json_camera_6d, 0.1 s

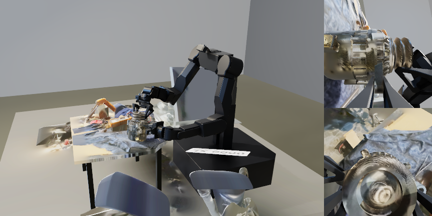R -138 48 1809, -33 91 -24, -86 -18 49, 86. L -81 112 1762, -72 -21 66, 12 -98 -18, 13. Camera 827, 0 -94 -34
{"right": {"position": [-0.138, 0.048, 1.809], "rotation": [-0.403, -0.363, -0.841, -0.855, -0.179, 0.487], "gripper": 0.086}, "left": {"position": [-0.081, 0.112, 1.762], "rotation": [-0.682, 0.056, -0.729, 0.116, -0.976, -0.183], "gripper": 0.013}}

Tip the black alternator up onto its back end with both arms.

{"right": {"position": [-0.147, 0.057, 1.795], "rotation": [-0.414, -0.350, -0.841, -0.852, -0.176, 0.493], "gripper": 0.066}, "left": {"position": [-0.085, 0.120, 1.753], "rotation": [-0.684, 0.137, -0.717, 0.066, -0.967, -0.248], "gripper": 0.000}}
